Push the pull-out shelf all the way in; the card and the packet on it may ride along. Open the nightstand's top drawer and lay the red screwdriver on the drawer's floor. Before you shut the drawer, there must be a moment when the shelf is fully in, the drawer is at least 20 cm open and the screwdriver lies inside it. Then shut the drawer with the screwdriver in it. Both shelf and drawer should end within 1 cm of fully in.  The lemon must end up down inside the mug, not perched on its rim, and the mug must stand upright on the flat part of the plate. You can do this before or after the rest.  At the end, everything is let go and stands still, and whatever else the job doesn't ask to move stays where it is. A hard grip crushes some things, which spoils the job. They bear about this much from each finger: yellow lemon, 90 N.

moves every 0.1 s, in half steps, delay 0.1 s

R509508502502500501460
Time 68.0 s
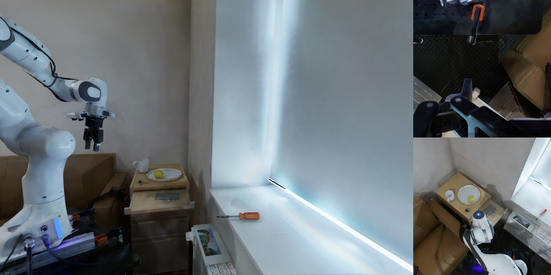C508 R359557495492599485421503561088e341459390

R519518503507502504460
R544540509515504508460
R567560511523506515469
R593586514532508520480
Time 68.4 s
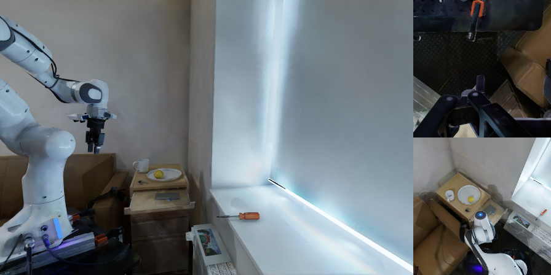C508 R363561496490599490422498562054e342459391

R612604515538512527490
R623616516543512528500
R627620517545514529500
R623624518545512529500
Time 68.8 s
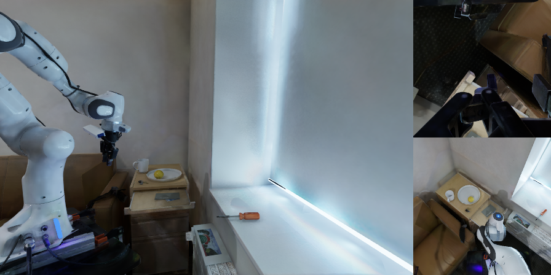C508 R380576499476596513427474563044e350456398

R621628517543512530500
R612634517541512530500
R607640519541510530500
R601638520541510528500e631534753
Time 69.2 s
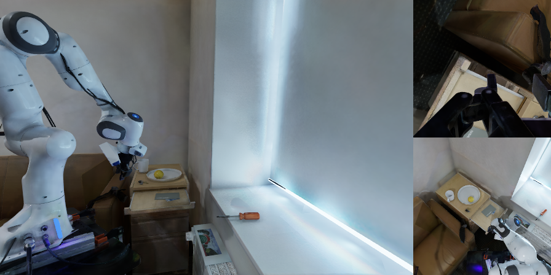C508 R393592499461584538440446558044e366453417

R597638521541508528500e632564763
R588638520541506530500e642598756
R583640515539504531500
R567640511540504533500
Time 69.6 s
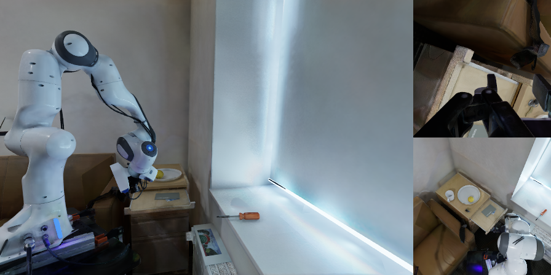C508 R402608501450566556454425547044e384461445

R552638509540502535500
R537638507543502538500
R524638506544502540500
R516634506545502542500
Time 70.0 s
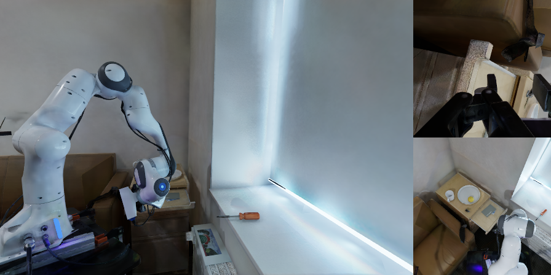C508 R407625500441543568470410531044e406485464

R512628505546504541500
R510610506541504537500
R508592506536502532500
R508568506529500523500
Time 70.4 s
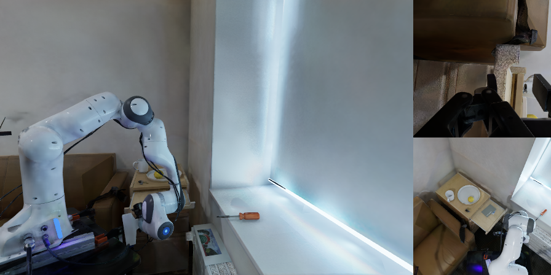C508 R407642500437517576490401514044e423513466

R508548506526498518500e543614461
R509532504520496513500e532582464
R509520504517496510500
R511512501513498509500
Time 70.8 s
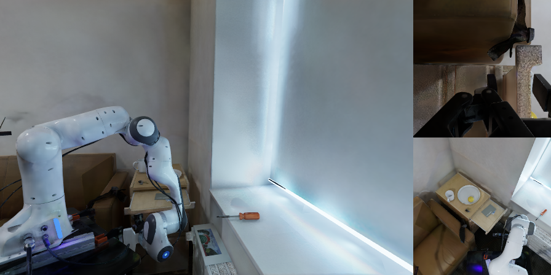C508 R407649500436506577497400505044e429529463

R508508500510498508500
R506502500508498506500
R506498498507498504500
R506494498505498505500
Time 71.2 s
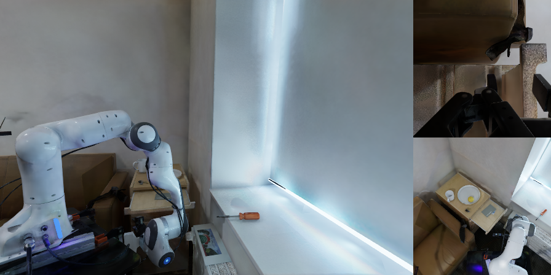C508 R407651500436503577498400502044e430533461

R506492498505500505500
R506492498
R504492499
R504494499
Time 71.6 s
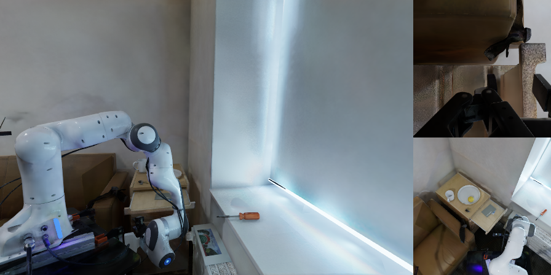C508 R407650500436501577499400501044e430534461

R504498499
hold
hold
hold
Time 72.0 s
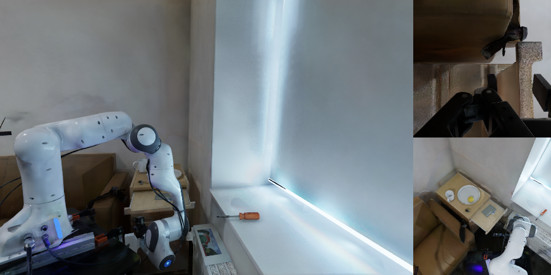C508 R408650500436499577500400499044e431534459

hold
hold
hold
hold
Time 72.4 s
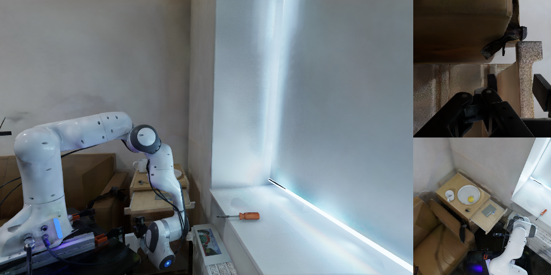C508 R408650500436499577501400499044e431535459

R487500506499496498500
R476498511499494498500
R454498521499490498500
R435498528498486499500
R426500533497484497500
R423502531496486495500
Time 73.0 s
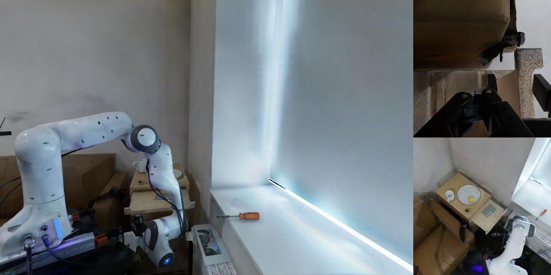C508 R402649504432496574503400498044e429535462

R441504526494492493500
R460504519494500493500
R478502516496508493500
R490500517496514493500
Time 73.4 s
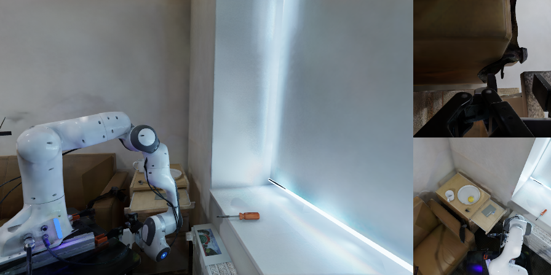C508 R394649508429496570504400498044e427535466

R495500520495516491500
R494500522495516491500
R493500527497516490500
R492500531497516490500
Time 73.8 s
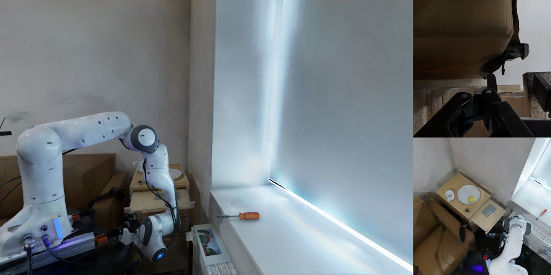C508 R393649510432496573505400499044e427535466

R488500549497516490500
R484500564495516491500
R479498589495516491500
R474498604495516489500
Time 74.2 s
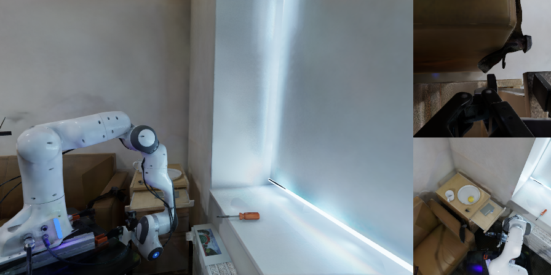C508 R392650516436495577505400498044e426534467

R473498613495514491500e478470527
R469498616494512491500e475472532
R471500614492512494500
R473502613492512494500
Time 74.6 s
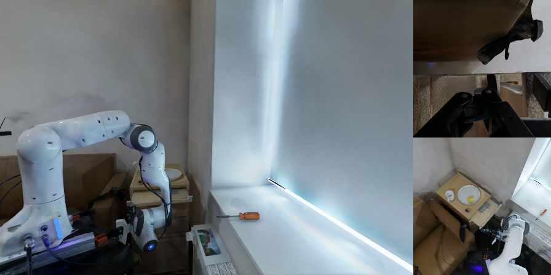C508 R388649532442496581503400497044e424533470

R473504613492512494500
R473506613492510494500
R475508600493508496500
R479510589493508496500
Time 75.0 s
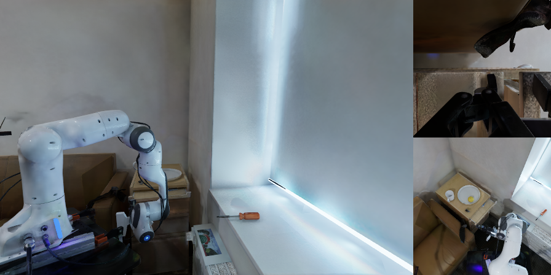C508 R384648550446496584502400497044e420533474

R483512569493506496500
R486516556491506496500
R491518542491504496500
R492520533493504498500
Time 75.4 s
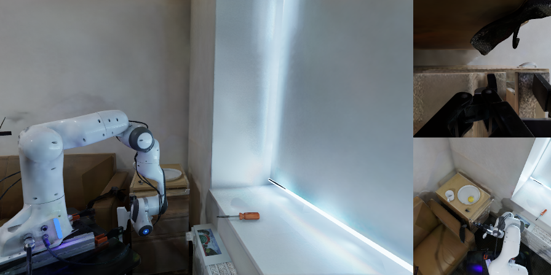C508 R382647559448496585501400497044e418533477

R493520527493502498500
R494520522493504498500
R495522518493504496500
R494522514493504496500
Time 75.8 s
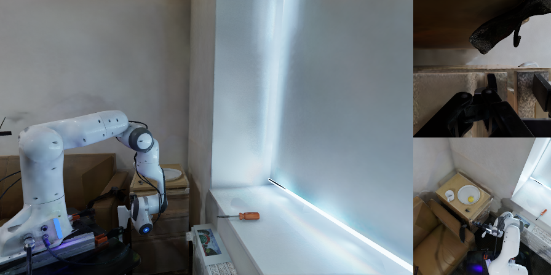C508 R382647562448496585502400496044e417533478

R495522512493502496500
R494522510491502496500
R494522510491502496500
R494520508491502496500
R491516506493502498500
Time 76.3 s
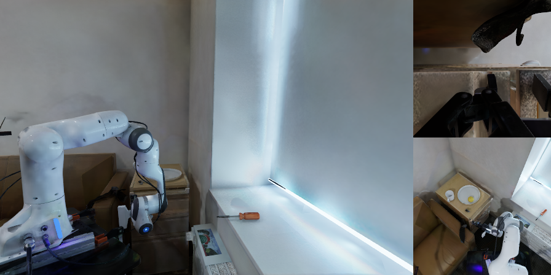C508 R382648563448498586501400498044e416533478

R493510504
R496506501
hold
hold
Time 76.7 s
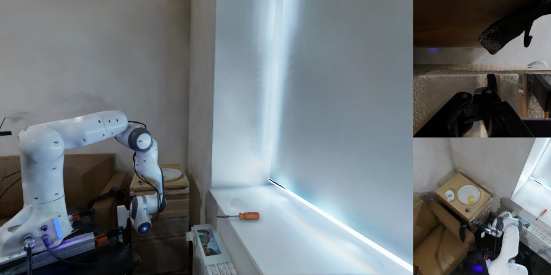C508 R380650563449500586500400500044e415533479

R503498497
R503498497
R503498497
R503498497
R503498497
R503498497
R503498497
R503498497
R502498506
R499498513
R496498518
R496498522
R494500524
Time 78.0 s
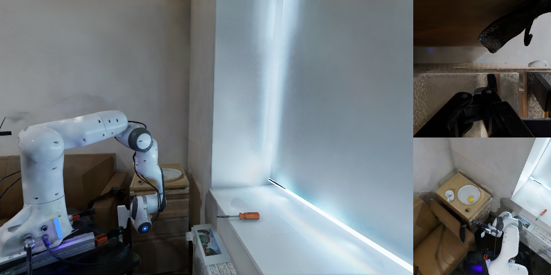C508 R381649564449500586500400500044e415533479

R490500525
R488500526
R486502526
R487502522
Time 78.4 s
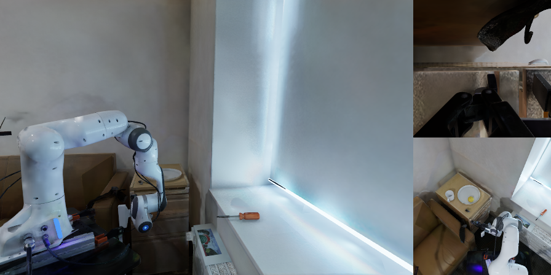C508 R381649566449500586500400500044e415533480

R489502520
R490502515
R489502513
R489502513500500500460
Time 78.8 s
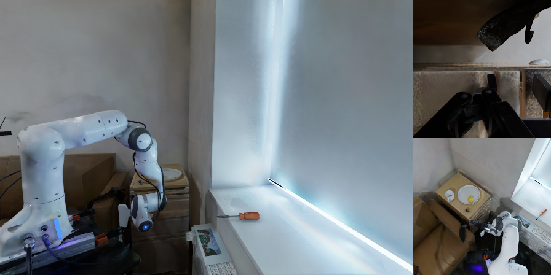C508 R381649566449500586500400500044e415533480

R489502513500500500460
R491502511500498500460
R492504508500498500469
R493496506502498501477
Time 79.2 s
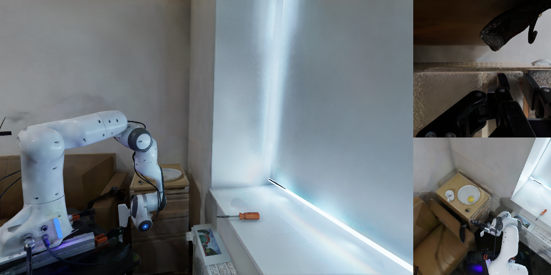C508 R381650567449501586500400501022e414533480

R493496506502498501477
R493496506502498501477
R493496506
R493496506
R493496506
R493496506
R496496499
R495496491
R500496471
R505496451
R513498420
R520498389
R526498360
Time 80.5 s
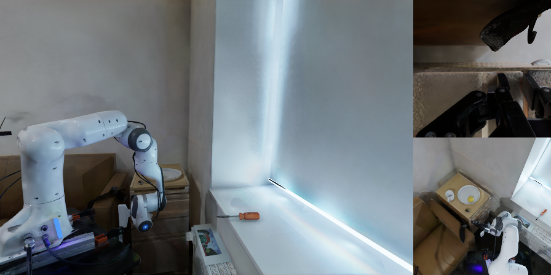C508 R381650564449500586501400501022e416533479

R530498343
R532498336
R530498336
R531498340
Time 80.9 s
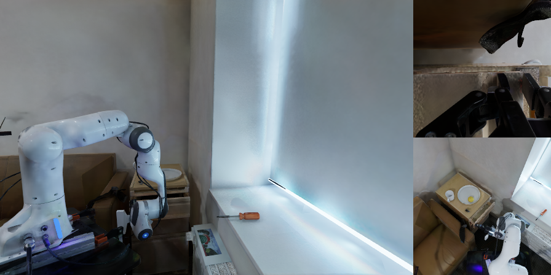C508 R385650548448498586502400499023e420533475

R530498345
R529498347
R529498349
R526498358
